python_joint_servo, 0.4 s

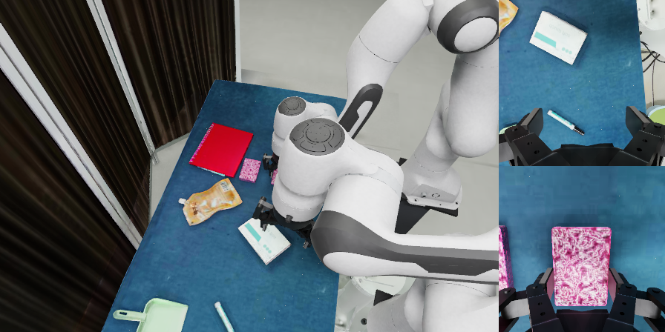R joints 10 16 10 -144 -8 160 64, 430 -84 30, 0 0 -100, -99 -15 0, 54. L joints -1 -41 -1 -153 0 114 45, 337 242 313, 3 1 -100, -100 3 -3, 85. Camera 305 536 975, 21 -53 -82, -93 -37 1
right.servo_j([0.172, 0.277, 0.175, -2.521, -0.141, 2.791, 1.109])
right.gripper.move(0.054)
left.servo_j([-0.015, -0.719, -0.011, -2.668, 0.001, 1.981, 0.787])
left.gripper.move(0.085)

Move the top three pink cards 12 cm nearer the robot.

right.servo_j([0.180, 0.290, 0.165, -2.543, -0.147, 2.828, 1.122])
right.gripper.move(0.014)
